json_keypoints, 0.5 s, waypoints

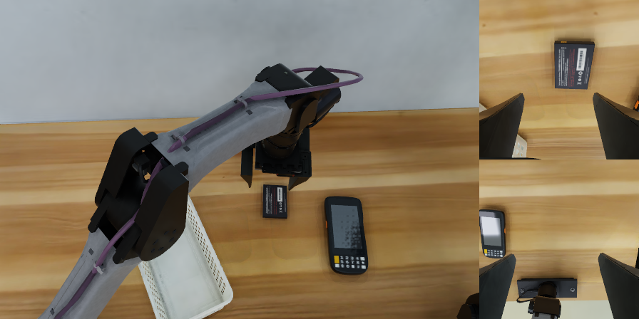R 276 -375 314, 48 -1 -88, -1 -100 0, 87. L 300 -34 77, 20 1 -98, -11 -99 -3, 73. Camera -64 74 723, 54 -7 -84, -7 -100 3
{"right": {"points": [218.5, -373.9, 420.0, 276.3, -321.1, 314.5, 274.8, -428.1, 314.4]}, "left": {"points": [276.9, -35.1, 194.5, 295.5, -79.9, 75.2, 305.3, 12.8, 78.4]}}

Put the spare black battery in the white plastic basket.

{"left": {"points": [281.0, -49.5, 175.8, 298.7, -96.2, 57.3, 308.5, -4.3, 58.5]}}
